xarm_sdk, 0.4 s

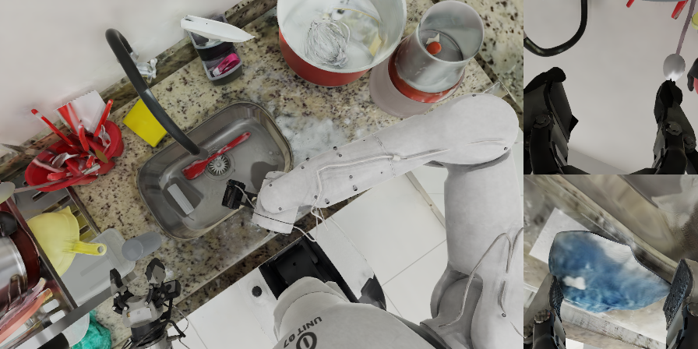R 316 -83 198, 0 2 -100, 65 -76 -2, 93. L 373 246 359, 94 -35 -1, 35 94 0, 73. Camera 355 -72 937, 5 -3 -100, -56 -83 0
right.set_servo_cartesian([316.4, -83.3, 197.7, -179.0, -0.6, 40.4])
right.set_gripper_position(658)
left.set_servo_cartesian([372.9, 246.3, 359.0, 154.7, 89.6, 134.2])
left.set_gripper_position(519)

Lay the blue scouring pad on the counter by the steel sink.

right.set_servo_cartesian([316.0, -84.5, 193.2, -178.8, -0.2, 40.4])
right.set_gripper_position(804)
left.set_servo_cartesian([373.0, 246.3, 359.0, 158.7, 89.6, 138.2])
left.set_gripper_position(530)
